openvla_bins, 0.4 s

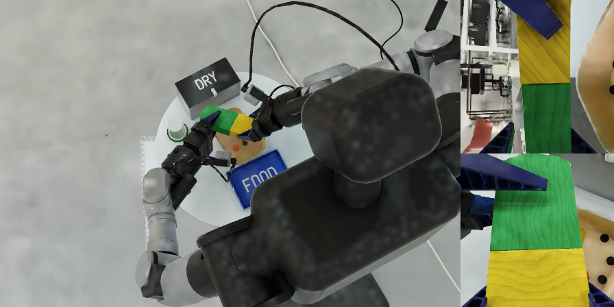R 38 -75 1315, -69 18 70, 38 -74 56, 70. L -32 -102 1330, 55 -68 49, -1 58 81, 39. Camera 1377, 0 -28 -96

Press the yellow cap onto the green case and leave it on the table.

128 128 128 128 128 128 72 116 143 117 128 128 128 99
